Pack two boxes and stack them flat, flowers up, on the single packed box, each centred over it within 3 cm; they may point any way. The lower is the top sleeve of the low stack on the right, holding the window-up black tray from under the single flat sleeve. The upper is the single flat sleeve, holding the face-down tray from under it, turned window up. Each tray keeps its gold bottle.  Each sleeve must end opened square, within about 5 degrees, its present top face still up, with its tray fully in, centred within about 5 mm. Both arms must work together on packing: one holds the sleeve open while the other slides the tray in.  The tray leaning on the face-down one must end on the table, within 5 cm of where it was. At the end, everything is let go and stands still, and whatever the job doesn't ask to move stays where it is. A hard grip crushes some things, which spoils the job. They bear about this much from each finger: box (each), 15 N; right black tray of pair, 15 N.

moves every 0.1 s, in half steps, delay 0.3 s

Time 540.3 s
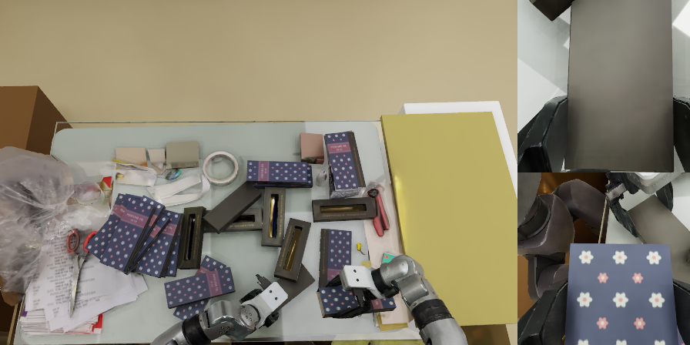C567 R536743276426560472487528595061e577695248 L504775280541586530557501418056e449736254

L502498493502536499500
L499500493502536499500
L500498494502536499500
L499498496502536499500
L500500497502524499500
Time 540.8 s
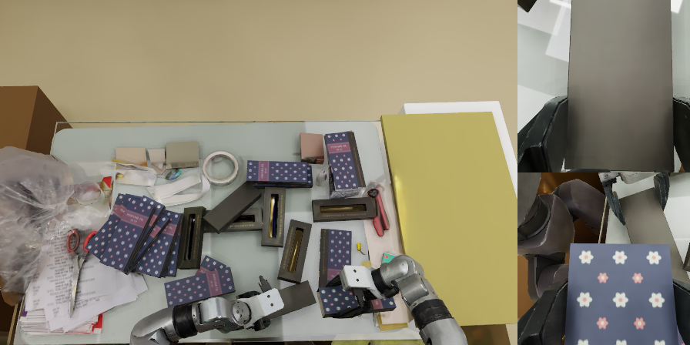C567 R536743276426560472487528595061e577695248 L502774276546588513530499405056e443729261

L498500504502510499500
L501460507502506499500
L499418511503506500500
L499428508
L498464504
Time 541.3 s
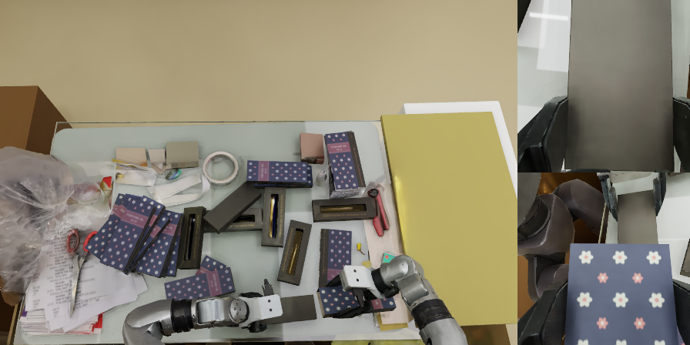C567 R536743276426560472487528595061e577695248 L502774274549587503510498401056e441724265

L500490506
L501492510
L501494510
L502494509
L502496509
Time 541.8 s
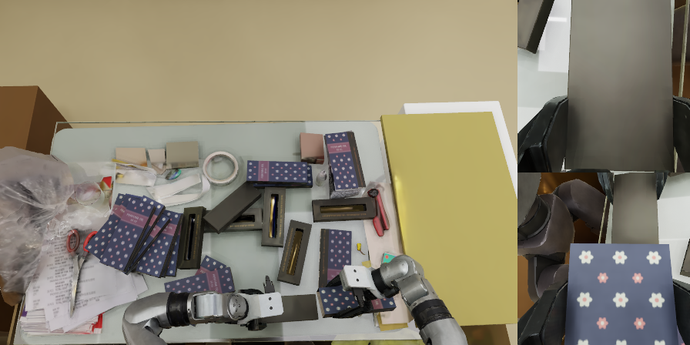C567 R536743276426560472487528595061e577695248 L501765274548588502507498400056e441721268

L501496507
L500498506
hold
hold
hold
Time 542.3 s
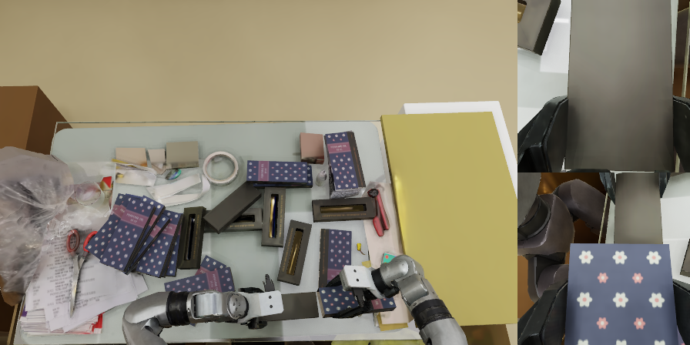C567 R536743276426560472487528595061e577695248 L502764275549587503508499400056e441720268

hold
L494494505512504498500
L488490510523506496500
L482482516540514495500
L482478518550518494500
L480474520556520495500
L484472519556520492500
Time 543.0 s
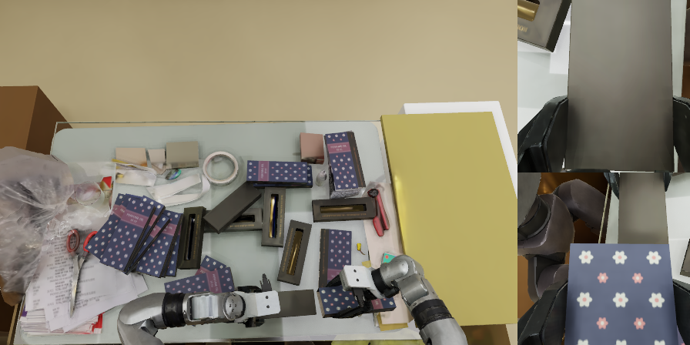C567 R536743276426560472487528595061e577695248 L500763277550586509506507400056e438719267

L484470519556520492500
L484470519556520492500
L486468517554522493500
L486468517554522493500
L486468514556522492500
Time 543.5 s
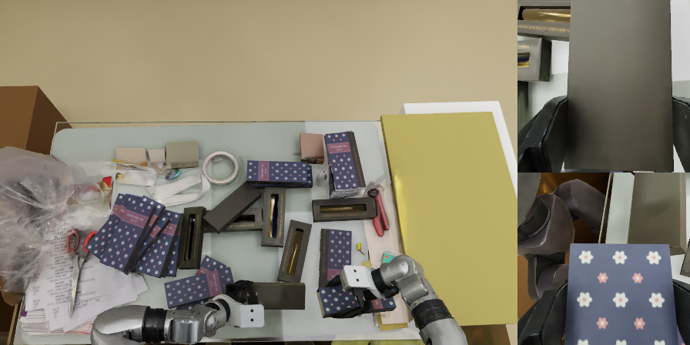C567 R536743276426560472487528595061e577695248 L493758283554576536496546411056e429712262

L485468516556522492500
Re498490504 L483472514554520493500
Re500488506 L483470514554522493500
R484504500483508504500 L482470513554520496500
R470504502465514509500 L479470513554520496500
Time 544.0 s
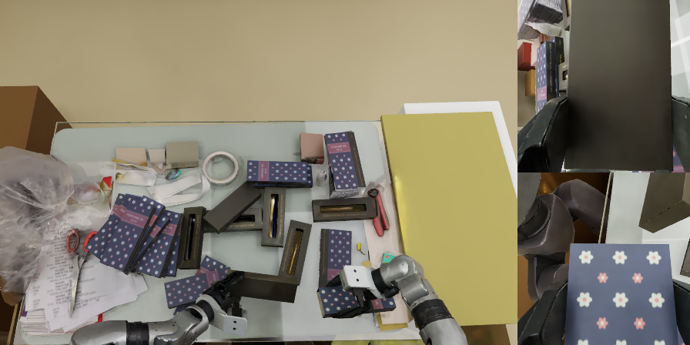C567 R536743277426561472486527595061e577696248 L488751290563553556489578439056e422705255

R461500510455518512500 L478472511553520494500
R462498511454520513500 L476474512554520496500e494504484
R462498511452522512500 L475474511553518497500e497508487
R462498514452522512500 L475468516556518497500
R459496514455520512500 L476462518557518496500
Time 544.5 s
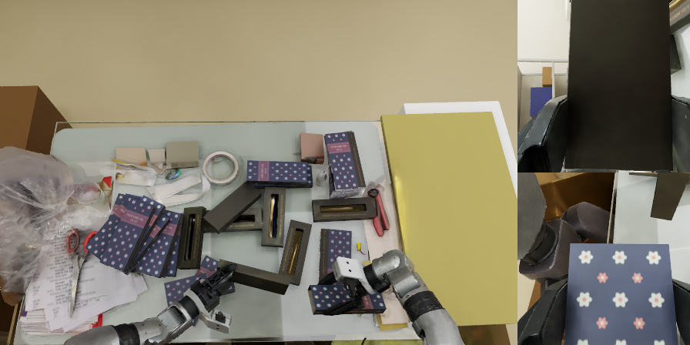C567 R531743278420550467490543590061e575698252 L484743295573524563487597478056e420702251

R460496515458518512500 L476466515556518495500
R460494515464514510500 L476466515556518495500
R459494517470512507500 L475468516556516497500
R459492517475510505500 L473470515551514498500
R459492517480508504500 L473472512548514498500
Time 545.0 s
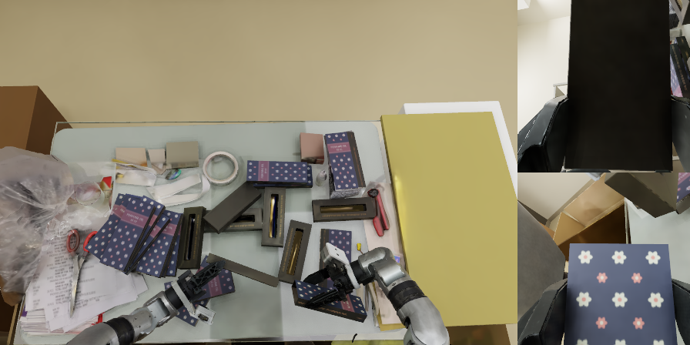C567 R521742280411530466496570571061e572704258 L479736299582495557492598520056e421704251

R457490518486506502500 L479478510538512499500
R457488518490504501500 L482486507531508500500
R471490512 L488492502517504501500
R487494506 L493498501508500501500
R495496504 L496498501
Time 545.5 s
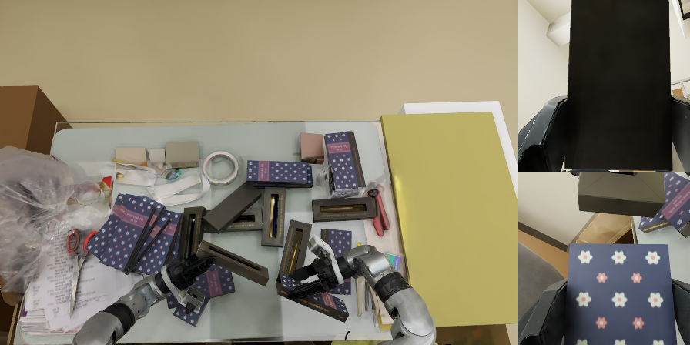C567 R512741284407520469498581559061e568708262 L474729302587475543499585553056e423707254

R495494504 L496500501
R497494503
R497494503
hold
hold
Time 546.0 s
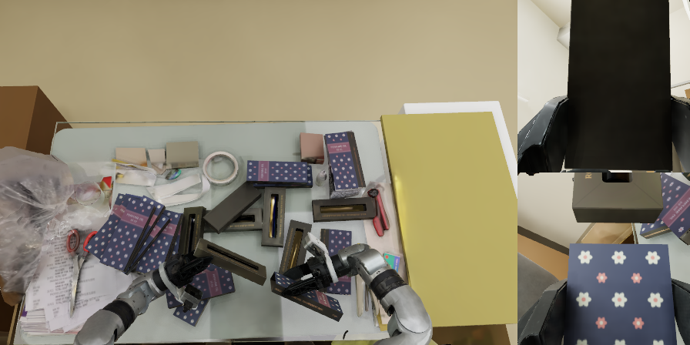C567 R510741285407519470499582557061e567708264 L474728303587472541499582557056e423708255

hold
hold
hold
hold
L506500495
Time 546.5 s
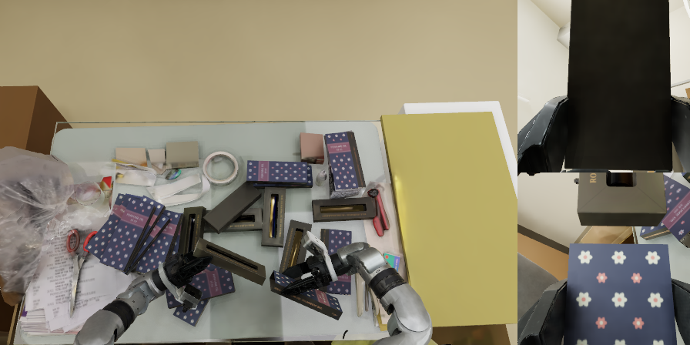C567 R509740285407520469498582558061e567708264 L473729303587472541499582558056e423708255

L512502490
L517502489
L513502491501500502500
L509500495
L505500496
hold
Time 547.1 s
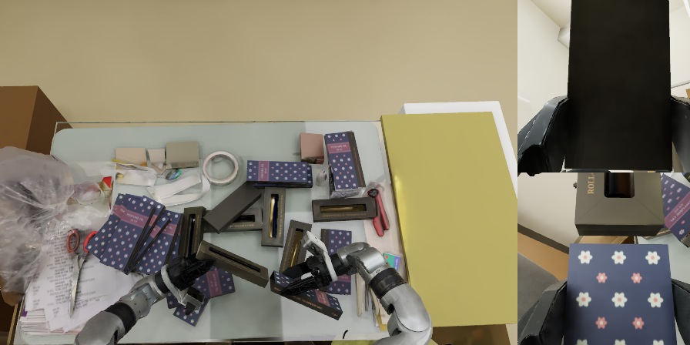C567 R509740285407520469498582558061e567708264 L475729301587472541499582558056e423708255

hold
hold
L505502496
L509504495
L513504494
L516506494
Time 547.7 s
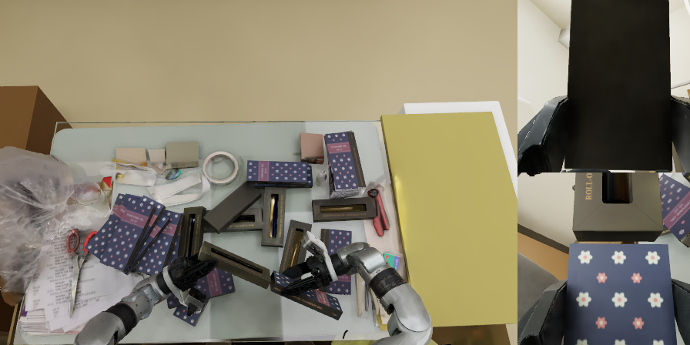C567 R509740285407520469498582558061e567708264 L476729301587472541499581558056e423708255

L519506492
L519506492
L513504494
L507504496
L505502496
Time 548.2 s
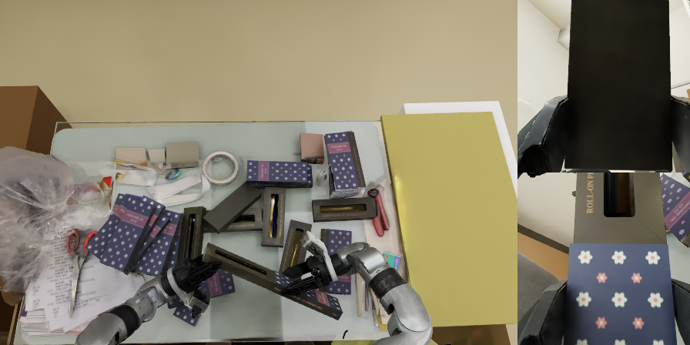C567 R509740285407520469498582558061e567708264 L478730300587473541498581558056e423709254

L503502497
L503502497
L503502497
L503502497
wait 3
L513504494
L525508489
L534510487
L540512482
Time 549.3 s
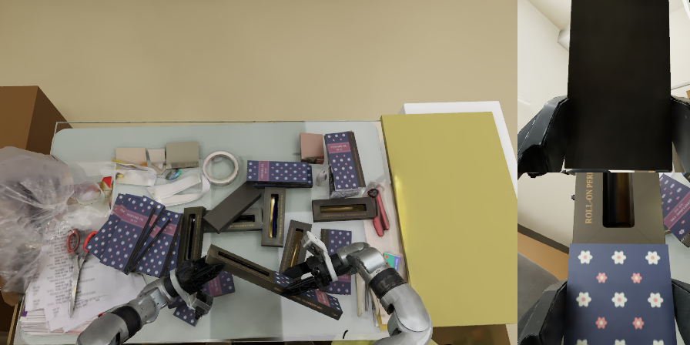C567 R509740285407520469498582558061e567708264 L480730299587473541498581558056e424710255

R494496500 L541514481
R493494501 L543514476497506500500
R491492502 L543514476497508500500
R491492502 L542514478497506500500
R493494501 L537512479
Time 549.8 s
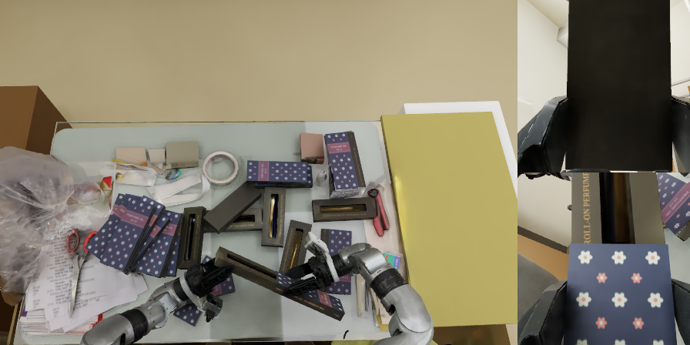C567 R511741285407522470501582557061e567707264 L485732298586472543496580560056e425713255

R493492501 L536510480
R493492501 L536510480
R496494501 L536512480
R496494501 L536512480
R497496500 L533512480
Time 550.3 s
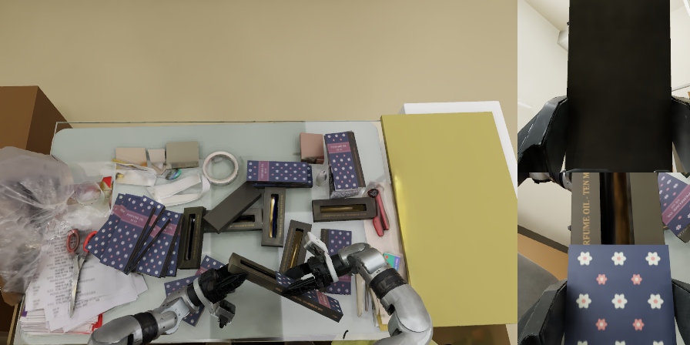C567 R510741285407521469500582557061e567708264 L492734295586472542497580559056e427717256

L533512480
L533512480
L527512482497506500500
L520510483496508501500
R494498500 L514508486494508500500
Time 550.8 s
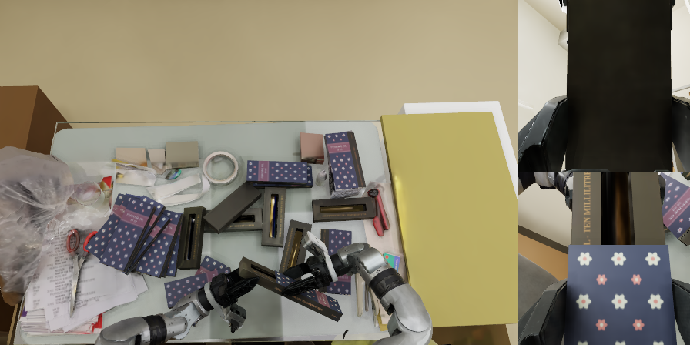C567 R510741285407521470499582558061e567708264 L498735293586471542497580560056e430720256

R497498500 L511508485494506500500
L512506487496506501514
L511504488497506500511
L505500493499502498505
R504504499
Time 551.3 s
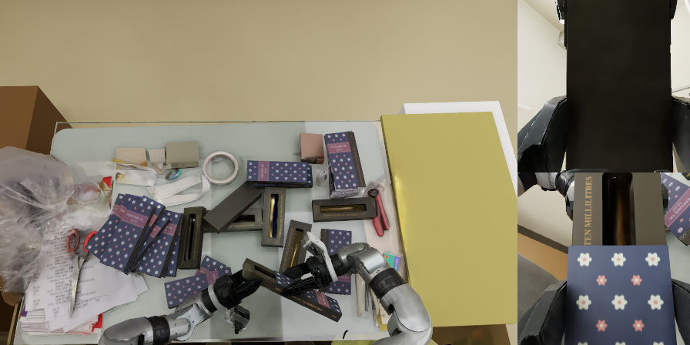C567 R509740285407520469498582558061e567708264 L500736292587472542497581559059e431721256

R504504499
R503504500
R502504499 L468490512
L436482523
L414476534
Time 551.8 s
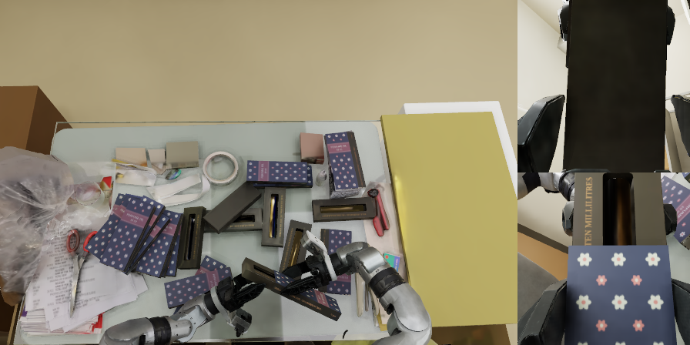C567 R509740285407519469498581558061e567708264 L501737291587472540499581558067e430721256

L410474540
L441484529
L470490517
L491496511499498498495
L491496511500496500495
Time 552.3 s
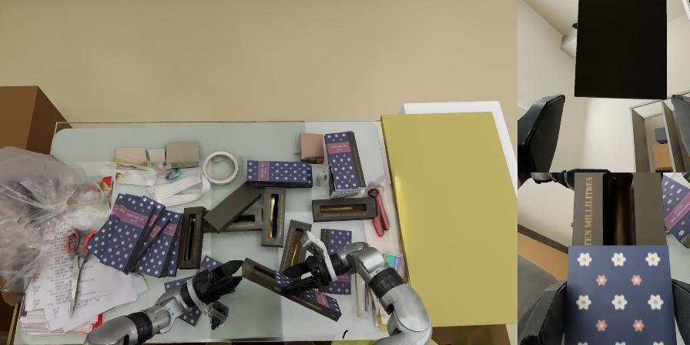C567 R509740285407520469498581558061e567708264 L488733294588473539499581559067e425714255

L492496512501496502491e496502493
L493496511500496500491
L495498507501498502491
L498500501501500502494
hold
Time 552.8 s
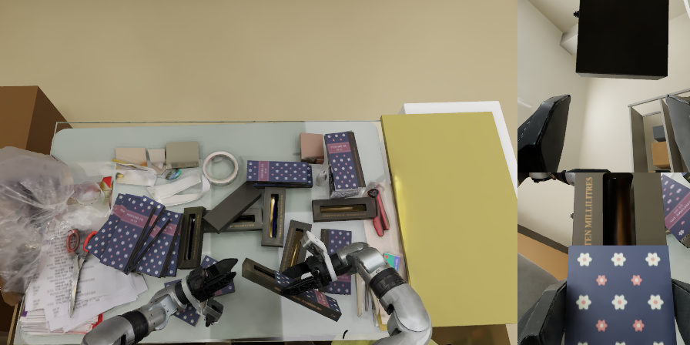C567 R509740285407520469498582558061e567708264 L486732295588472539500581558060e425713254

hold
hold
hold
hold
hold
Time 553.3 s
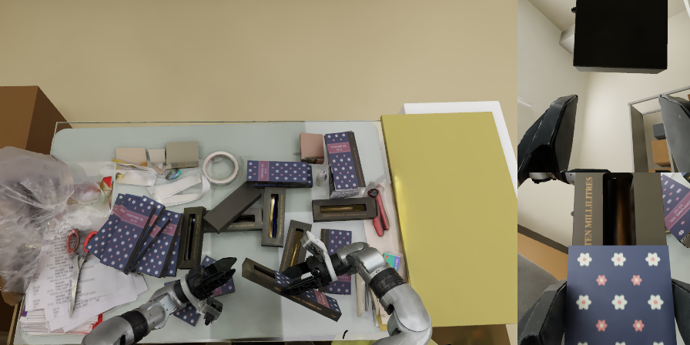C567 R509740285407520469498582558061e567708264 L485732296587472540500581558050e424713254

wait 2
L508500501500500503500
L517502499501502504500
L526500494
L530500493501504502500
L531502490
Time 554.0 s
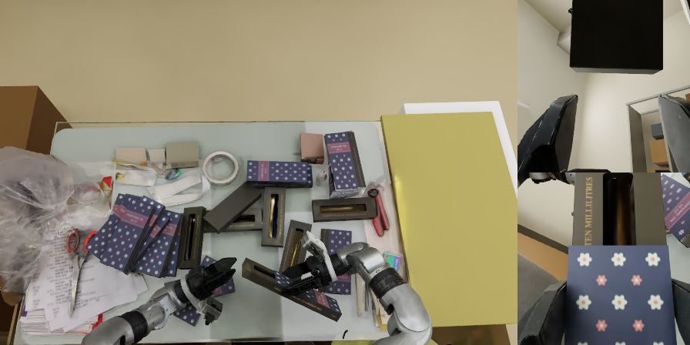C567 R509740285407520469498582558061e567708264 L485733296588474540498582558050e425714254

L531504487
L530506485
L534508479
R496496501 L537510476499506498500
R496494501 L540512473499508498500
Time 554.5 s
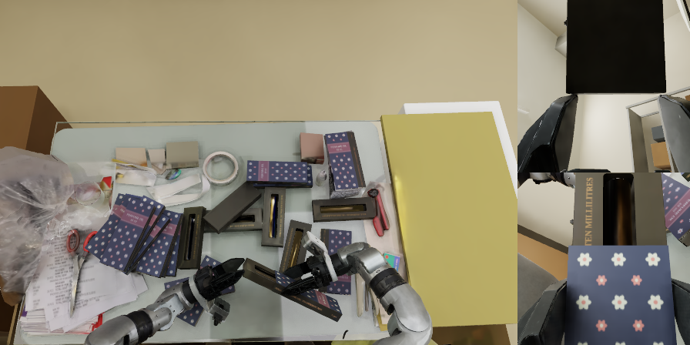C567 R510740285407521469499582558061e567708264 L490733296588475541496581559050e426715255

R494492502 L541512471496510498500
R493490504 L542514469496510498500
R491490505 L541514468496510498500
R491488505504498505500 L541514468494510500500
R491488505504498505500 L540514466494510500500
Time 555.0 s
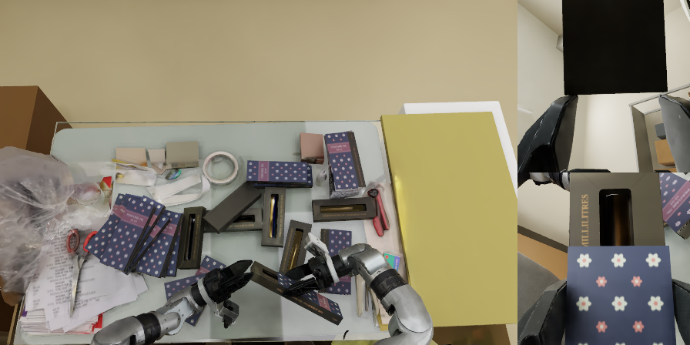C567 R511742285407522469501582557061e567708264 L495735295587474542495579561050e428719255

R490488506504500505500 L540514466494510500500
R490486506505500506500 L540512466496510498500
R490486506504500507500 L540512466496510498500
R490484506504500507500 L541512465495512497500
R488484508504500507500 L543514464493512498500
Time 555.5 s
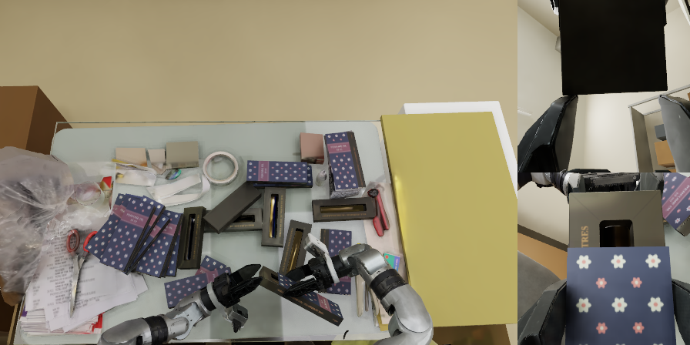C567 R511742284408523469501583556061e567708264 L499737293587474542494579561050e430722255

R488486508504500507500 L543514464494512500500
R488484508505498509500 L541516462494514500500
R488484508505498509500 L534514466494514500500
R488484508505498509500 L527512467494514500500
R488484508506500508500 L519510470493512501500
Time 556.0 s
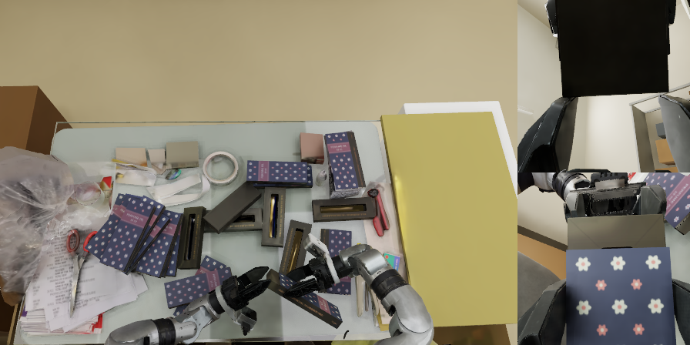C567 R511742284408523469502583556061e567707264 L504738292586473543493579562050e433725256

R489484509505500506500 L519508473492512499500
R489484509505500506500 L519506473493512498500
R492484509504500507500 L518506474493510498500
R492484509504500507500 L516506476494510500500
R494486508504500507500 L516506476494510500500
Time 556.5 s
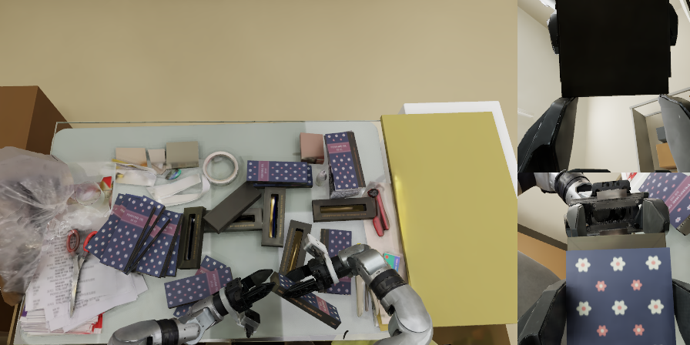C567 R511742284408523469501583556061e567708264 L506738291587474542494579561050e434726256

R494486508504500505500 L516504476494510500500
R495486507504500505500 L516504476496510498500
R495488507 L516504476495510497500
R495488507 L515506477496510498500
R495490507 L515506477494510500500
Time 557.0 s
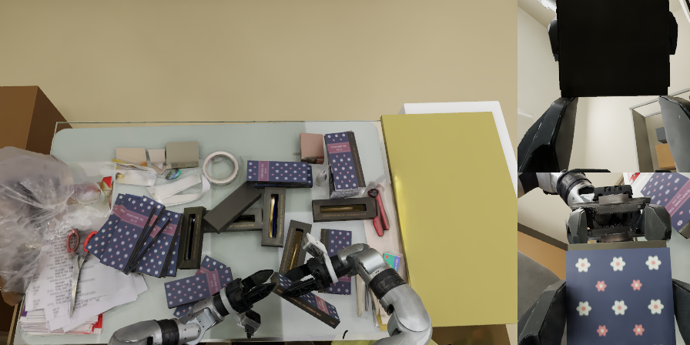C567 R510742284408522468500583556061e567708264 L506738290587474542494579561050e434726256

R497490505 L515506477494510500500
R497492505 L515506477494510500500
R498492504 L515506477494510500500
R498494504 L515506477494510500500
R500496503 L513506478494510500500
